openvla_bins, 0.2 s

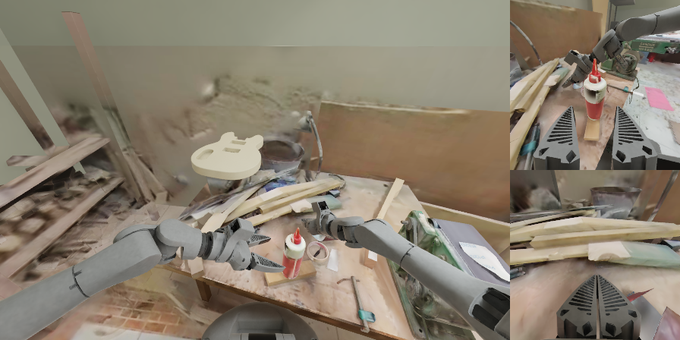R 232 245 896, -21 18 96, 96 -16 24, 0. L 60 271 610, 78 33 54, 33 52 -79, 99. Base. Camera 740, 0 -84 -55

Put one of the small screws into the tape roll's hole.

133 143 95 129 126 127 0 128 128 128 128 128 128 212 128 128 128
